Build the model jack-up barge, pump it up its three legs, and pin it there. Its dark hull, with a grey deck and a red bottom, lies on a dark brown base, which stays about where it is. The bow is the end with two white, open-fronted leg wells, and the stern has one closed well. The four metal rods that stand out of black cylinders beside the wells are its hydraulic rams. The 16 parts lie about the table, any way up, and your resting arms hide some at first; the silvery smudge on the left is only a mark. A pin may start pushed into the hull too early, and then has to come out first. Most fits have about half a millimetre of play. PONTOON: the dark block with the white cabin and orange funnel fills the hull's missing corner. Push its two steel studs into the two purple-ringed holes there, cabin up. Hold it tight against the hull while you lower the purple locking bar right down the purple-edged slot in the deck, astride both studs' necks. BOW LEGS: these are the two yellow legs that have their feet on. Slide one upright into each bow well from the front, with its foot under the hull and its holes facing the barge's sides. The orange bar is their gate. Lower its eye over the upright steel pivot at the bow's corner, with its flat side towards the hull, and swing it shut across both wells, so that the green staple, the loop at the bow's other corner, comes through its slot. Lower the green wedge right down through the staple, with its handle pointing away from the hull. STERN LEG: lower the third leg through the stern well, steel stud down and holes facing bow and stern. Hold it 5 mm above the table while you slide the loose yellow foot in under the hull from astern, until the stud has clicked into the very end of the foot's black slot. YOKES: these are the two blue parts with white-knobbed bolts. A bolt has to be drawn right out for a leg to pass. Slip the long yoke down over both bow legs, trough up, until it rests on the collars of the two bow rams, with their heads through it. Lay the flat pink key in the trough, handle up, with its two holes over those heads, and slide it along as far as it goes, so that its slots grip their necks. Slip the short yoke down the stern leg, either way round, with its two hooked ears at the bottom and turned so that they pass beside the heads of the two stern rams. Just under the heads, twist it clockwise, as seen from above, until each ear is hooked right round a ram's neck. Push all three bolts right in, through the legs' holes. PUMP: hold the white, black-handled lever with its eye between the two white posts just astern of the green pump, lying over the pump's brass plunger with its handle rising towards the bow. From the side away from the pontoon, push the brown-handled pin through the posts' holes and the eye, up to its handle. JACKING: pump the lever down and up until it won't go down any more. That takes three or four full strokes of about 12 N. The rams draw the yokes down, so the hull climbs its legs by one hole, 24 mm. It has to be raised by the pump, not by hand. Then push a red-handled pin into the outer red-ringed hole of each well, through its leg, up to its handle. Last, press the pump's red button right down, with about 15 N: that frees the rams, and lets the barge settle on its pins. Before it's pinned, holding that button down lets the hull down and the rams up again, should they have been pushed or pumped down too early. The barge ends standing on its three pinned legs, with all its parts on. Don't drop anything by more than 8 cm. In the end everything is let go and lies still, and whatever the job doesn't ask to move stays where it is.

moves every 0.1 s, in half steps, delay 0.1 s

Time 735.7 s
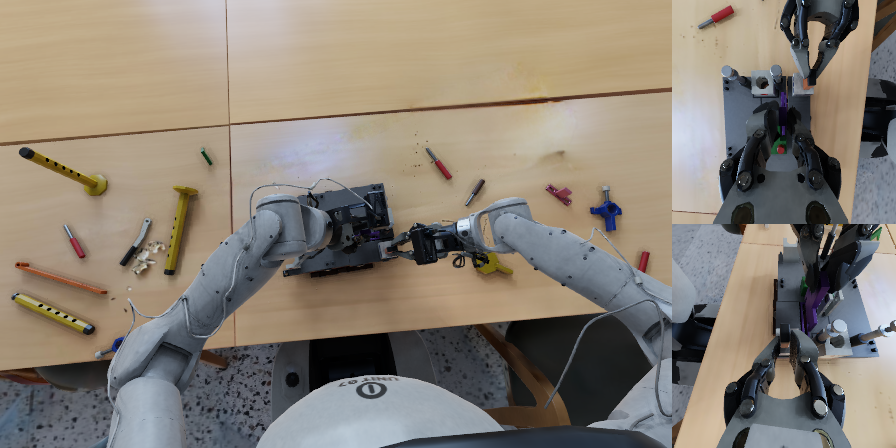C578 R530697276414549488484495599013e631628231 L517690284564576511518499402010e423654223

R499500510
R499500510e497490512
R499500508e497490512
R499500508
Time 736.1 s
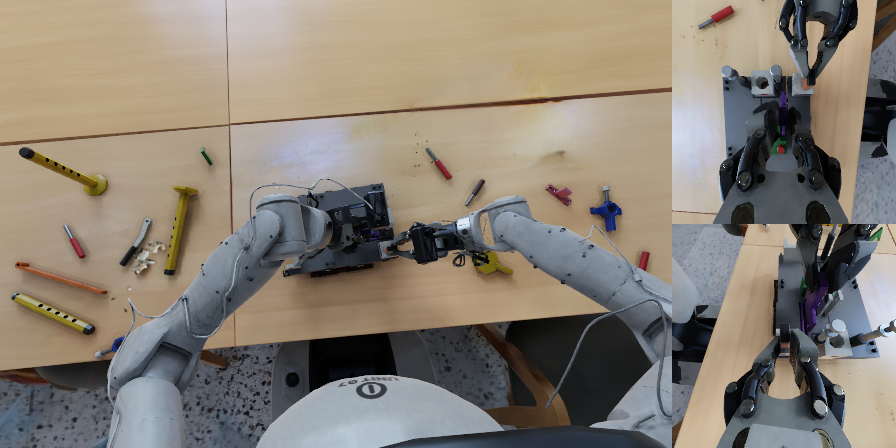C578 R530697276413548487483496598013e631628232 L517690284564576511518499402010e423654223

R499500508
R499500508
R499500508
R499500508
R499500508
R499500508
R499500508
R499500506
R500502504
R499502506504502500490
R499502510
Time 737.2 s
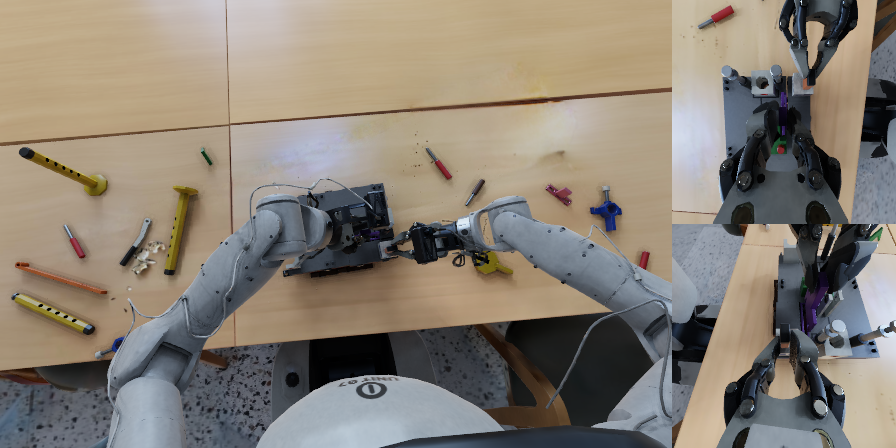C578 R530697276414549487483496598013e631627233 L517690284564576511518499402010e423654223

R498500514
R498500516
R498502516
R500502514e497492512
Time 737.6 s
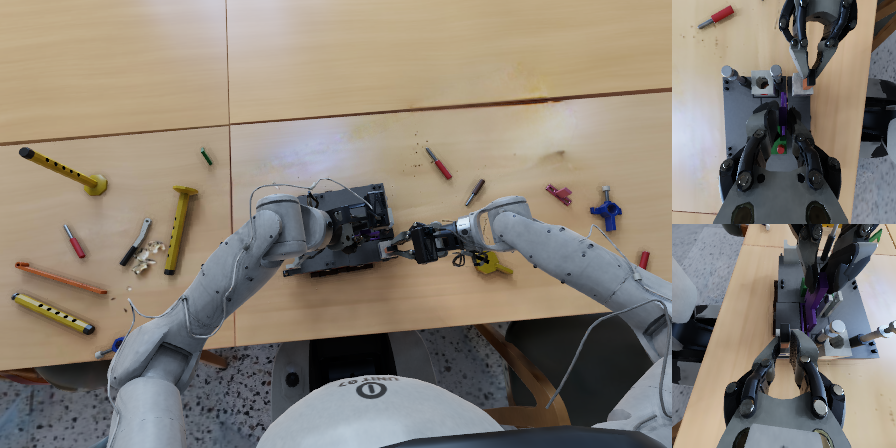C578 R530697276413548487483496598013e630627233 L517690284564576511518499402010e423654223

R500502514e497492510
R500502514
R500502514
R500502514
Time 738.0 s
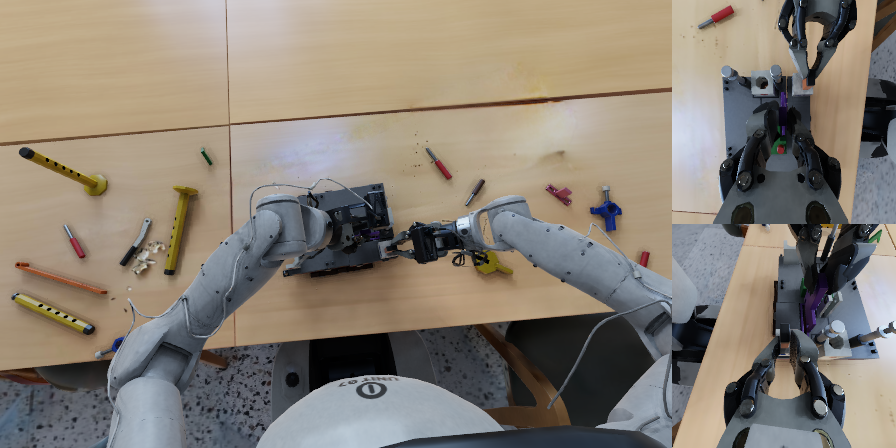C578 R530697276413548487483496598013e630626233 L517690284564576511518499402010e423654223

R500502514
R500502514
R500502514
R500502514
R501502510
R501502508502502500490
R502500504
R502500502
R502500502502502502490
R502500500
R502500504
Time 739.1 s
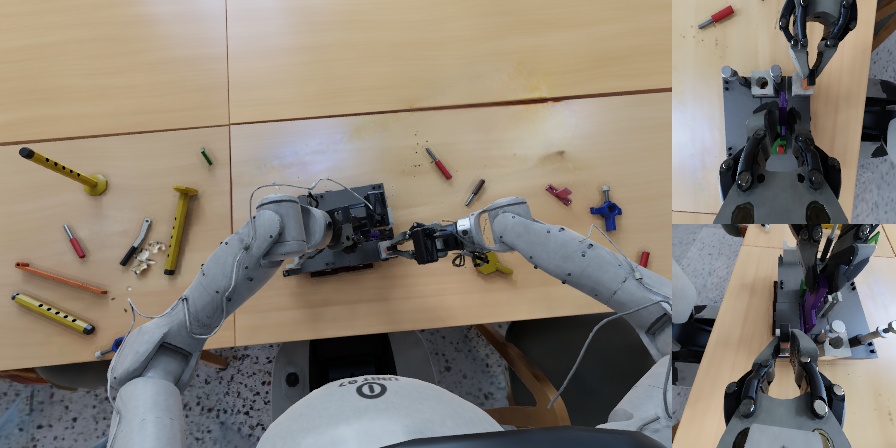C578 R530697276413547488483494598013e631626233 L517690284564576511518499402010e423654223

R501498506502502500490e499488508
R501498508e499488508
R501498512
R501498512504502500490
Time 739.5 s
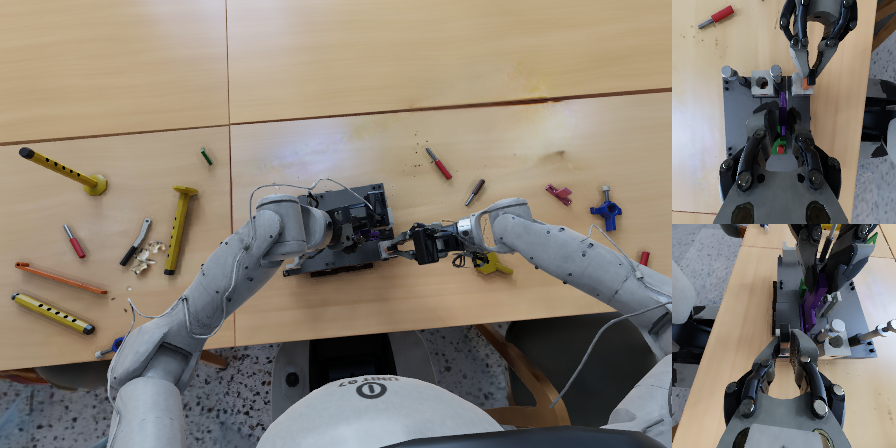C578 R530697276413547488484494598013e631625234 L517690284564576511518499402010e423654223

R500496514
R502496516
R502496518504504500490
R502496520504504500490
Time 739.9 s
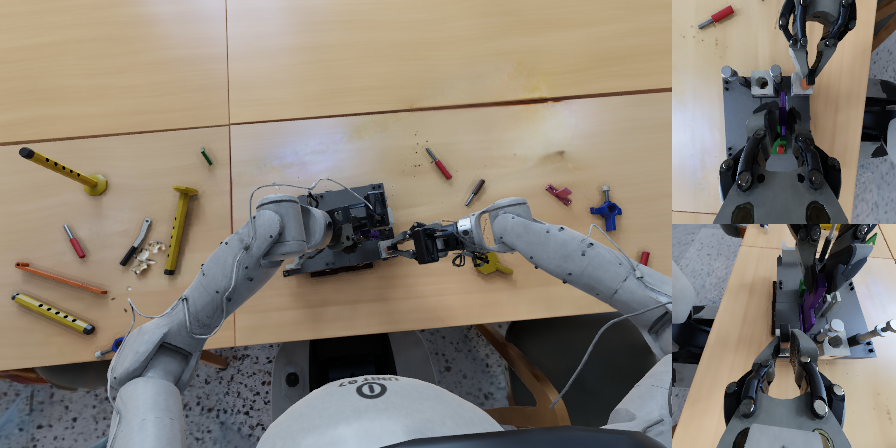C578 R530697277412547489484494598013e631625234 L517690284564576511518499402010e423654223

R502494522506504501490
R502494520506504501490
R502494520504504500490e499490506
R502494518504504500490e499490506
R502496518504504500490
R502496518
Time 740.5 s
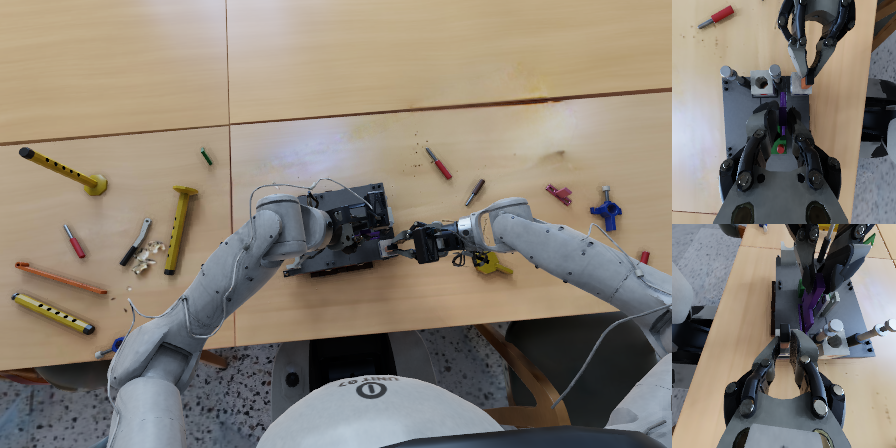C578 R530697277412547489484493599013e630624235 L517690284564576511518499402010e423654223

R502496518
R502496518
R502494518
R502494518
R502496518
R500496518 L502506500
R502496518 L504512500500498500491
R502496518 L504512500
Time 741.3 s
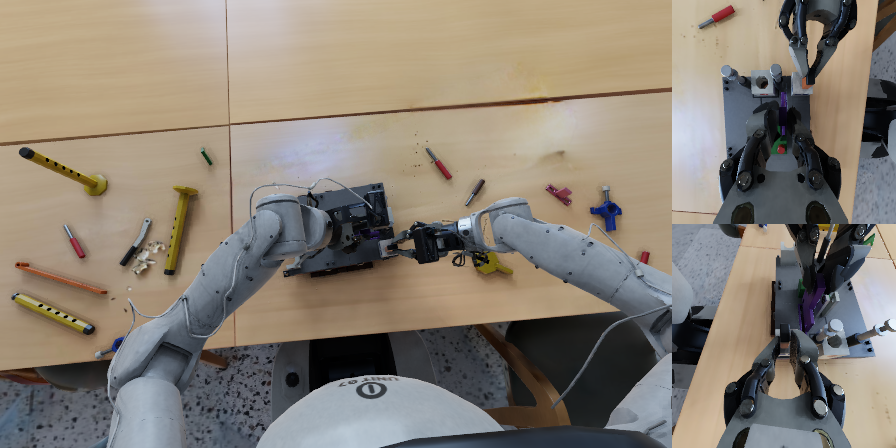C578 R530697277412547489484493599013e630624235 L517691284564576511518499402010e423654222

R502496518 L504510496
R502496518 L504510498
R502496518 L504510498
R502496518 L504510496
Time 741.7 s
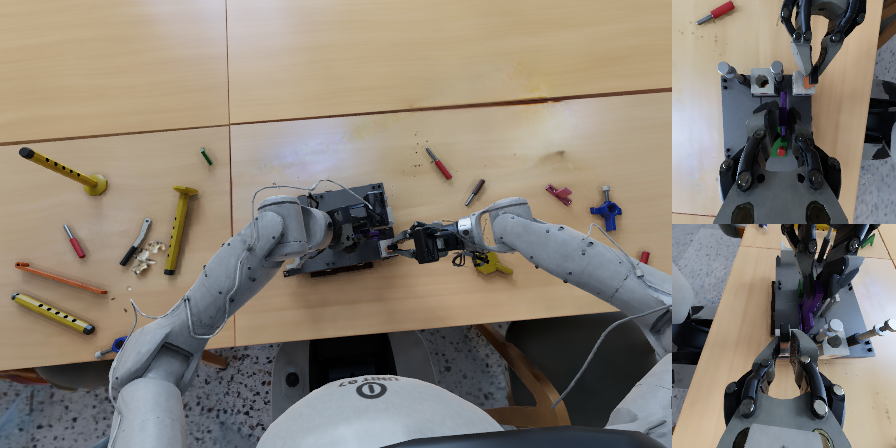C578 R530697277412547489484493599013e630624235 L517693285564576512519499402010e423654222

R502496518 L502510496
R502496518 L502508496
R502496518 L502504498
R502496518 L502502498
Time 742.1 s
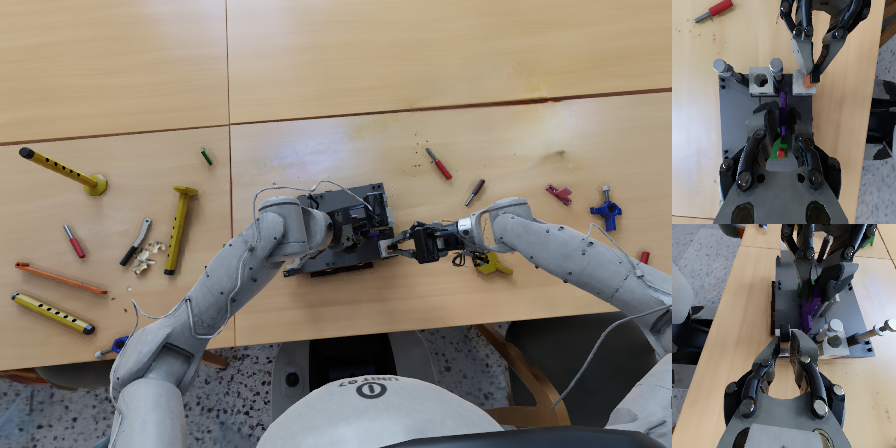C578 R530697277412547489484493599013e630624235 L517694285564576511519499402010e423655222

R502496518 L504500496
R502496518 L504500496
R502496518 L504500498
R502496518 L504500498
R502496518
R502496518
R500496518
R500496518
R502496518
R502496518
R502496518 L500502498502498500491
R502496518 L500504496
R502496518 L502504496
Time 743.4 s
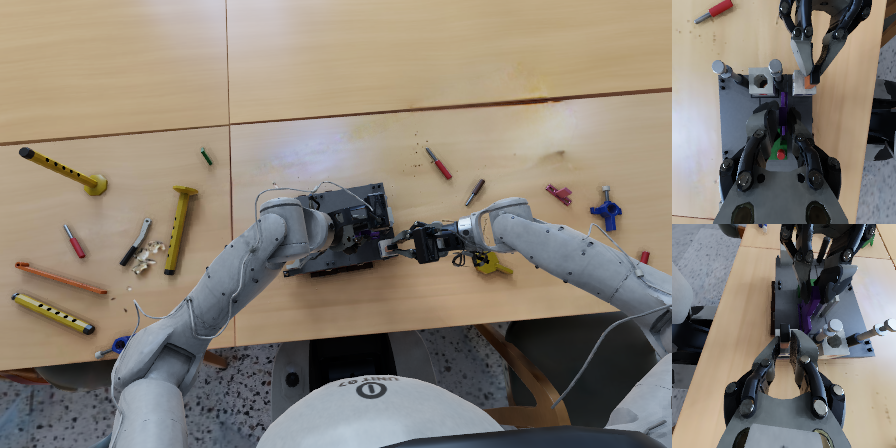C578 R530697277412547489484493599013e630624235 L518695284564576512519500402010e424655221

R500496518 L500506498
R500496518 L500510498
R502496518 L500500500
R502496518
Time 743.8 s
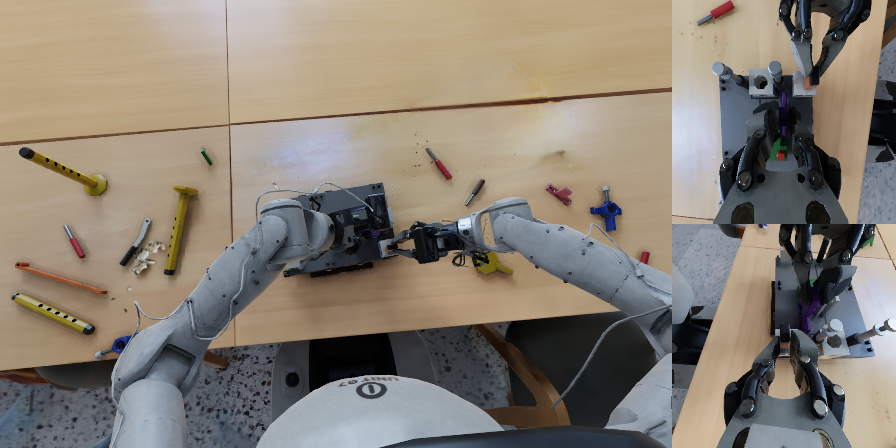C578 R530697277412547489484493599013e630624235 L518695284564576513520500402010e424655221

R500496518
R500496518
R502496518
R502496518 L500498502502500500491
R500496518 L500496502504498498491
R500496518
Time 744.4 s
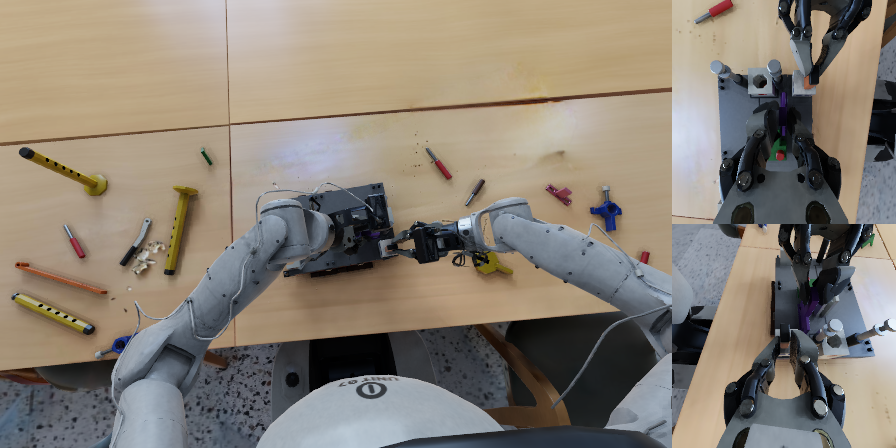C578 R530697277412547489484493599013e630624235 L518695284564576513520500402010e424655221

R500496518
R502496518 L496500502
R502496516 L496500502
R500496516
R500496518
R502496518
R502496516
R500496516
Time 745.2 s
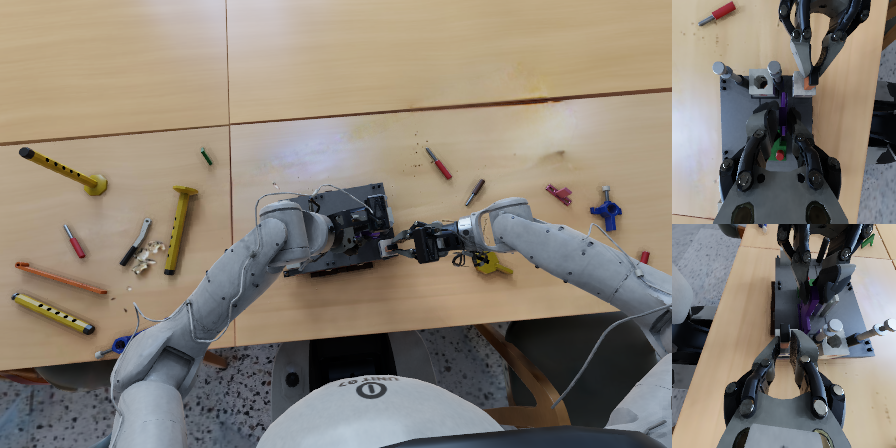C578 R530697277412547489484493599013e630624235 L518694284564575514520501402010e423655220

R500496518
R502496518 L500504502
R502496516 L498506502
R500496516 L498506500
R500496518 L498508500
R500496516 L498512500
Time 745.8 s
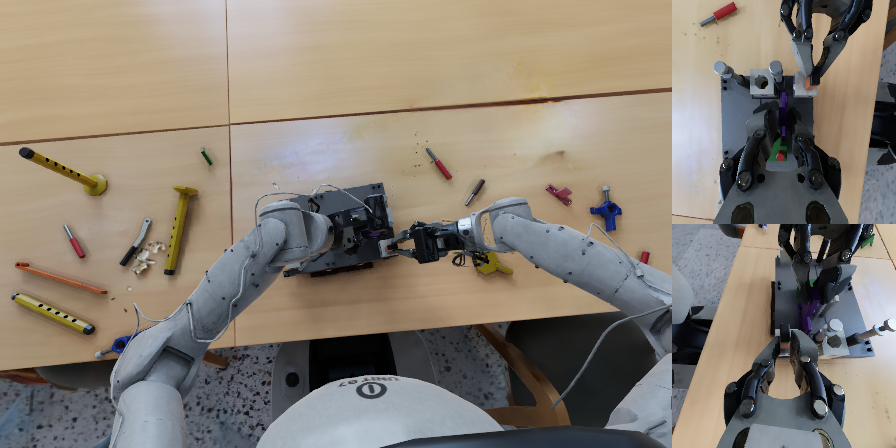C578 R530697277412547489484493599013e630624235 L518695285565575515521501402010e423655220

R502496516 L500500500
R502496516 L500500500500500500491
R500496516
R500496516
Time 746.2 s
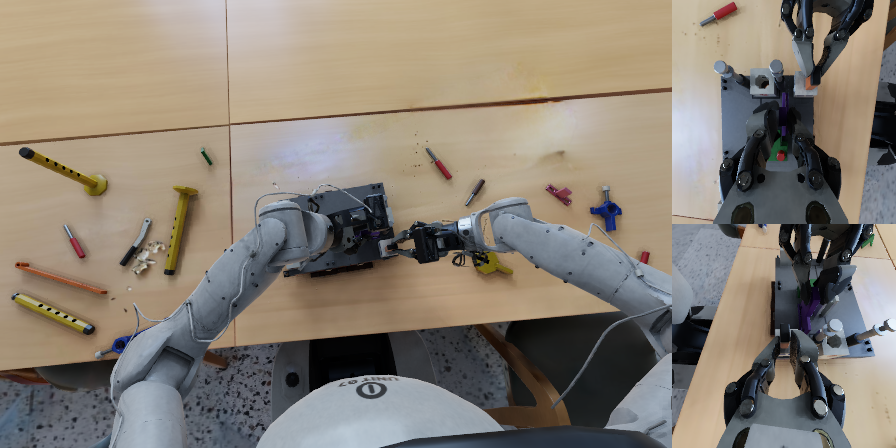C578 R530697277412547489484493599013e630624235 L518695285565575515521501402010e423655220

R500496516
R502496516
R502496516
R500496516
R500496516 L500502500
R500496516
R502496516 L498502498
R502496516
R500496516
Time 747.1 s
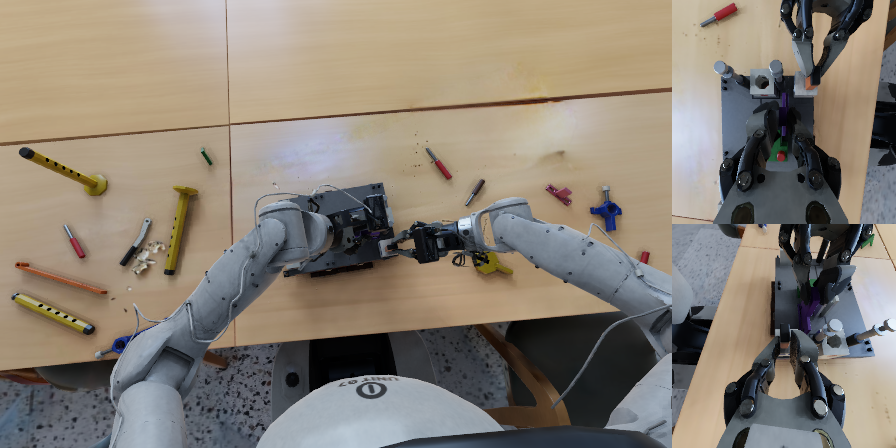C578 R530697277412547489484493599013e630624235 L518695285565575515521502402010e423655220

R500496516
R502496516 L500502500
R502496516 L500502498
R500496516 L498502498
R500496516
R502496516
R502496516 L500502500
R500496516 L500502498
R500496516
R502496516
R502496516
R500496516 L498500498
R500496516
R502496516
R502496516
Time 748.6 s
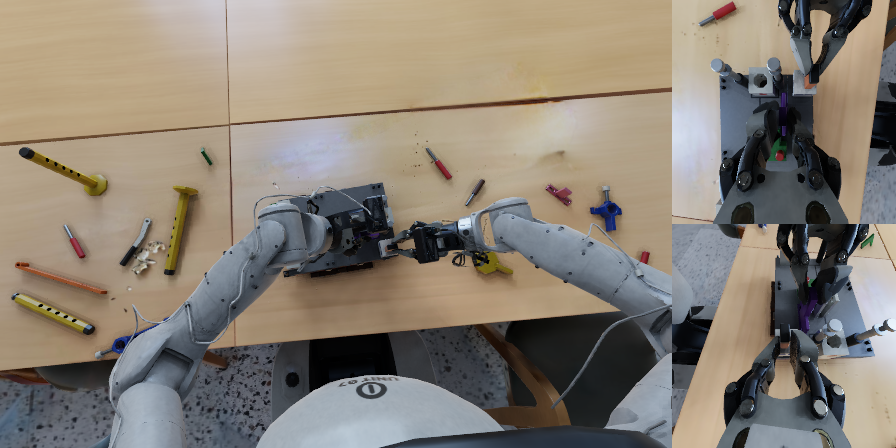C578 R530697277412547489484493599013e630624235 L518695284565575515521502402010e423656219

R500496516
R500496516
R502496516
R502496516
R500496516
R500496516
R502496516
R502496516
R500496516 L500504500
R500496516 L502508500
R502496516 L502512500
R502496516 L500514500
R500496516 L500514500
R500496516 L500512500
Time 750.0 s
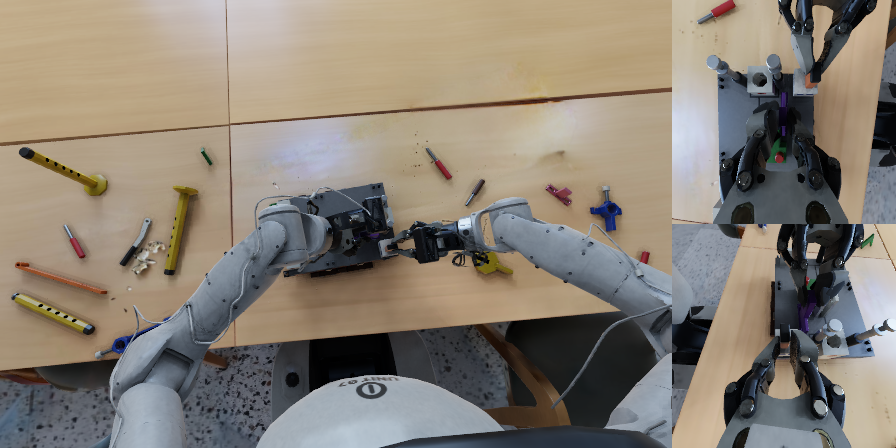C578 R530697277412547489484493599013e630624235 L518697284565574515521501402010e423656219

R502496516 L502512500
R502496516 L502512500
R500496516 L500514500
R500496516 L500510500
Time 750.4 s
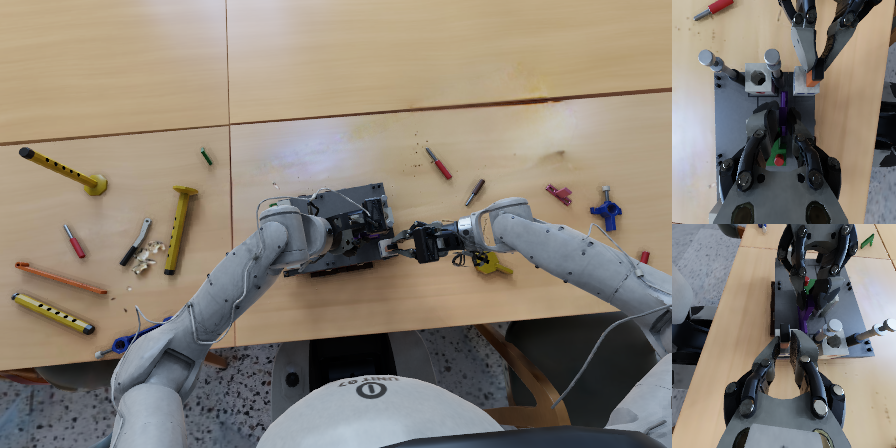C578 R530697277412547489484493599013e630624235 L518699284565575515521501402010e423656218

R502496516 L502510500
R502496516 L502512500
R500496516 L500514500
R500496516 L500512500
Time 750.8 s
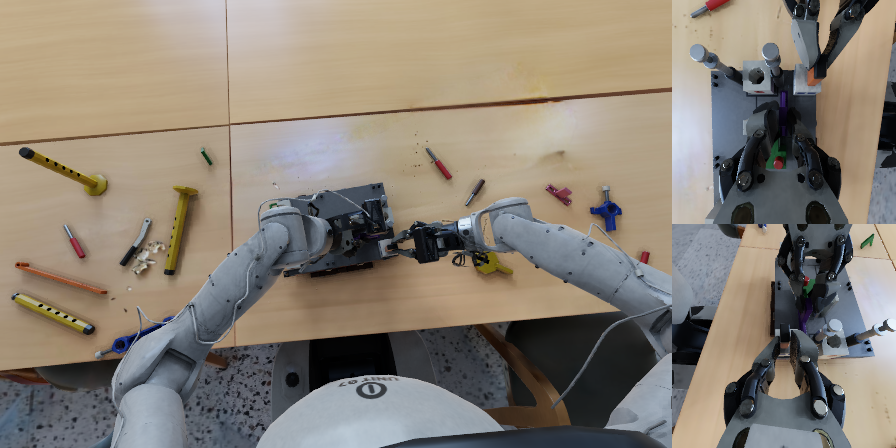C578 R530697277412547489484493599013e630624235 L518701284565575515521501402010e423657218

R502496516 L500512500
R502496516 L500512500
R500496516 L500500500
R500496516
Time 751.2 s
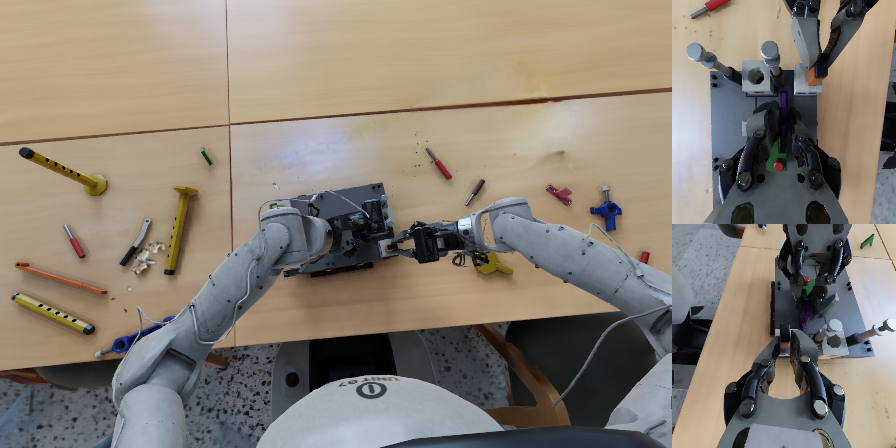C578 R530697277412547489484493599013e630624235 L518701284565574515520502402010e423657218

R502496516
R502496516
R500496516
R500496516 L502504502
R502496516 L504506504
R502496516 L502508504
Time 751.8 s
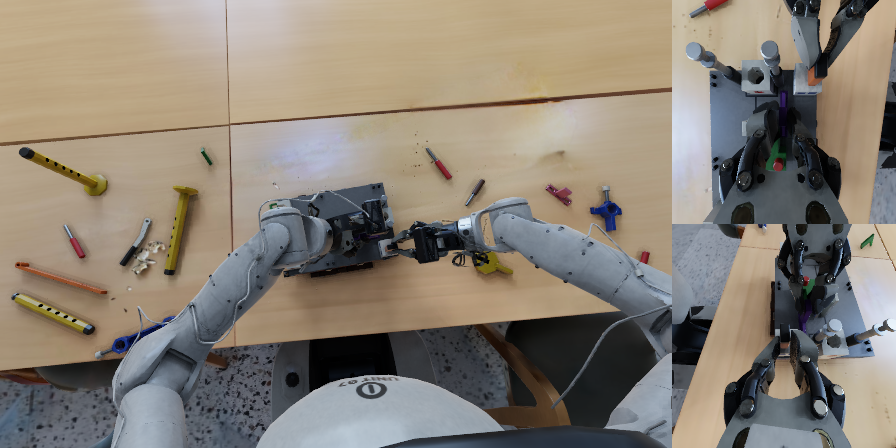C578 R530697277412547489485493599013e630624235 L518701284565574515521501402010e423657218

R500496516 L500500500
R500496516
R502496516
R502496516
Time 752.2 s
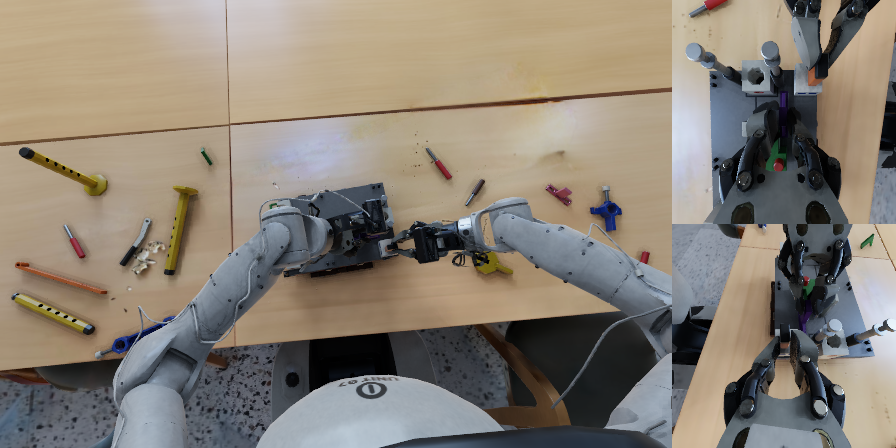C578 R530697277412547489485493599013e630624235 L518701284565575515521501402010e424657218

R500496516
R500496516504504498514 L500500500500500500514
R502496516504504498513 L500500500500500500510
R502496514504502500510 L500500502500500500508
R502498504
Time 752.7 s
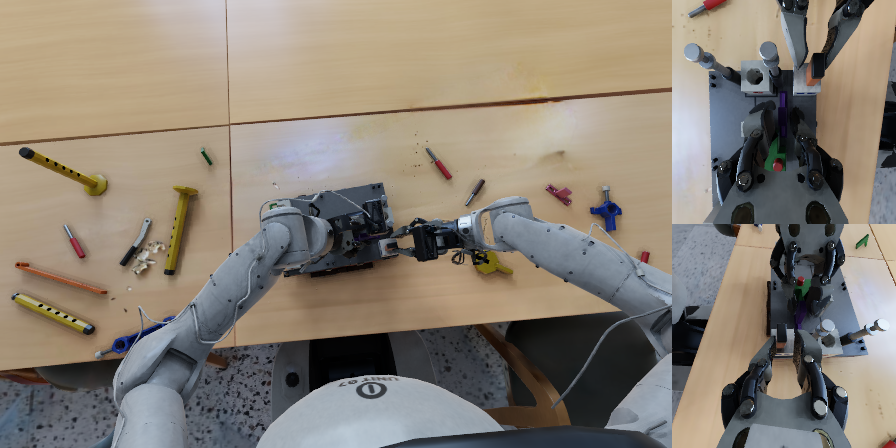C578 R530697279412547492486491599024e630624235 L518701284565575514520501402019e424657218

hold
hold
hold
R536470506 L498456500
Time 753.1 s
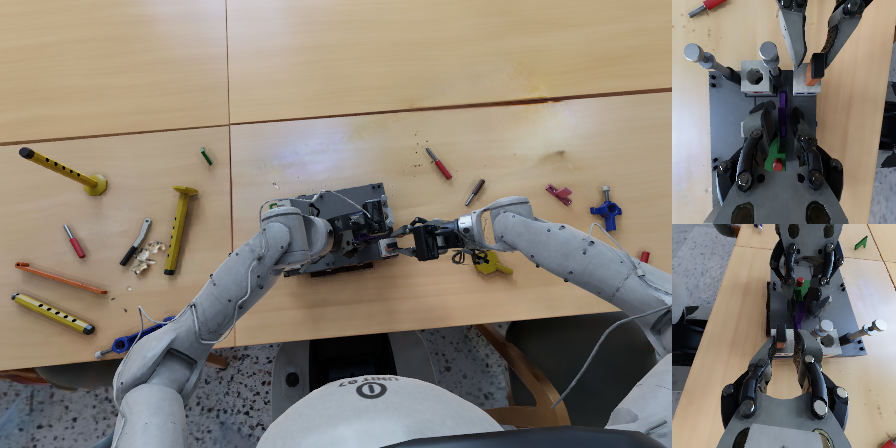C578 R530696279412547492486491599025e631623234 L518701284565575514520501402019e423656218

R567438512 L494412497
R562450519498508498517 L475422487502494498525
R536478516492516495517 L453460475502488500525
R525494509491516495511 L444490464498488502516
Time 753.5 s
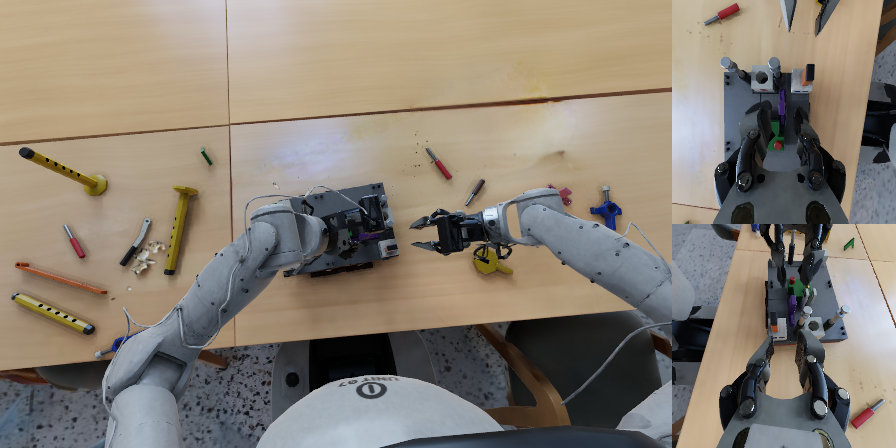C578 R540688282412548495490493599035e635619229 L514691282563576516524501403035e419654218

R523500509491516495500 L446490462498488502500
R521506510489520495500 L440494463498486502500
R519506510489520495500 L440496461498486502500e457492437
R512504503492512495500 L461498473498492500500e475496455
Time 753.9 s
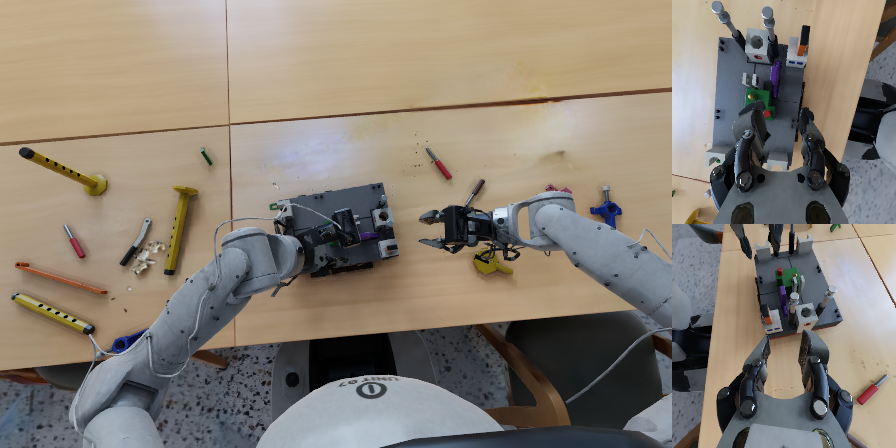C578 R544688285414551503504500600041e637617226 L501690275560578521533500406043e409653208

R511506505492512495500 L460496477498492500500
R515508508489518495500 L444496478500490500500
R521508510489520495500 L432496476500488502500
R512504503492512497500 L458498483498492500500
